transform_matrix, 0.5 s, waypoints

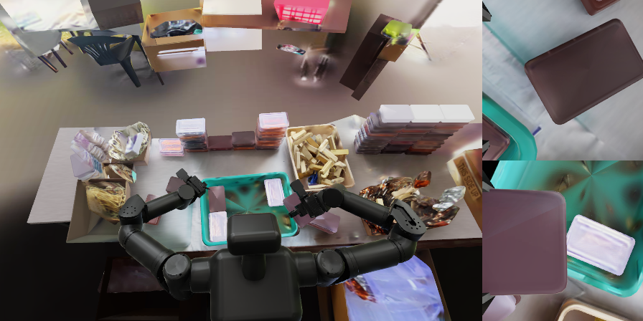R 285 -259 239, 17 9 -98, 46 -89 0, 90. L 433 275 122, 13 19 -97, 70 -71 -4, 106. Camera -41 34 1436, 46 -2 -89, -5 -100 -1
right matrix: 0.872 0.458 0.172 0.285 0.449 -0.889 0.091 -0.259 0.195 -0.002 -0.981 0.239; gripper: 0.090
left matrix: 0.700 0.702 0.131 0.433 0.678 -0.711 0.185 0.275 0.223 -0.041 -0.974 0.122; gripper: 0.106

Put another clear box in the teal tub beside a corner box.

right matrix: 0.872 0.458 0.172 0.285 0.449 -0.889 0.090 -0.259 0.194 -0.002 -0.981 0.239; gripper: 0.075
left matrix: 0.326 0.943 0.066 0.493 0.924 -0.332 0.190 0.354 0.201 -0.001 -0.980 0.129; gripper: 0.107
